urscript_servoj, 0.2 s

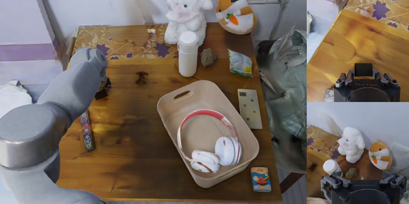R joints -117 -57 66 89 146 -28 22, 665 -216 333, 56 9 -83, 16 -99 -1, 102. L joints -7 -61 78 -45 -126 36 -26, 718 275 17, 39 3 -92, 8 -100 0, 44. Camera 65 199 878, 53 -10 -84, -29 -95 -8
servoj([-2.0392, -1.0019, 1.1525, 1.5541, 2.5543, -0.4972, 0.3813]) # right
rq_move(0) # right
servoj([-0.1248, -1.0619, 1.3641, -0.7911, -2.1956, 0.6253, -0.4545]) # left
rq_move(145) # left

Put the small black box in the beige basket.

servoj([-0.1290, -1.0598, 1.3624, -0.7980, -2.1982, 0.6257, -0.4615]) # left
rq_move(255) # left
